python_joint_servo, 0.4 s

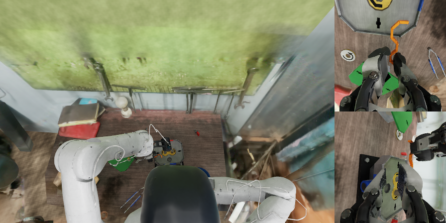R joints -12 -38 -22 -130 -91 4 30, 317 20 150, 47 75 -48, 58 15 80, 19. L joints -49 -84 61 -104 -25 -14 -26, 384 87 157, 7 -13 -99, -97 -25 -3, 6. Camera 78 20 1211, 49 -1 -87, 1 -100 2
right.servo_j([-0.211, -0.663, -0.392, -2.277, -1.594, 0.077, 0.525])
right.gripper.move(0.019)
left.servo_j([-0.848, -1.463, 1.072, -1.824, -0.441, -0.250, -0.457])
left.gripper.move(0.006)

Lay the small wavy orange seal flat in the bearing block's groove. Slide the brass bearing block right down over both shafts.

right.servo_j([-0.336, -0.680, -0.505, -2.227, -1.947, 0.274, 0.522])
right.gripper.move(0.018)
left.servo_j([-0.728, -1.575, 0.992, -1.567, -0.470, -0.340, -0.554])
left.gripper.move(0.000)
